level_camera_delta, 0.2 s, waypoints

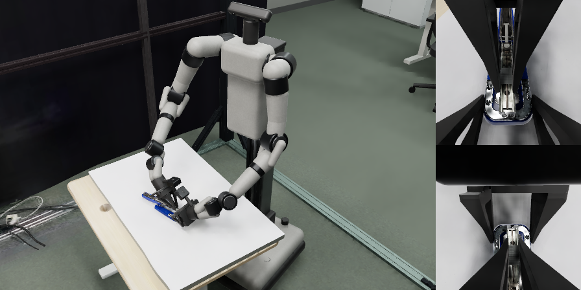R -173 1206 1328, 52 74 -43, -62 -1 -79, 11. L -157 1238 1317, -65 57 51, 63 1 78, 56. Base. Camera 1255, 0 56 83, 100 0 0

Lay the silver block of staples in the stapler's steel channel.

R498504499501500499489 L500500500500500500460 B500500500
